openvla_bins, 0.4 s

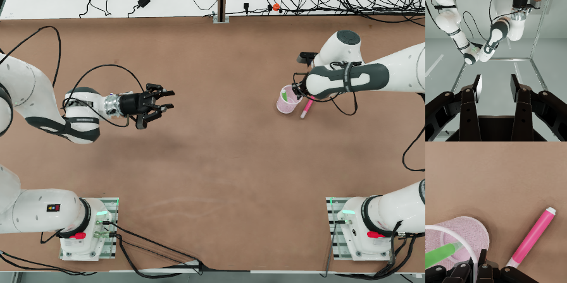R 369 -190 1074, -9 32 94, 100 4 8, 6. L -140 -140 845, 96 -8 -27, 1 -95 33, 46. Camera 1044, -1 -33 -95

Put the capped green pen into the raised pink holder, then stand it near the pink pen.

128 128 128 128 128 128 1 128 128 128 128 128 128 131
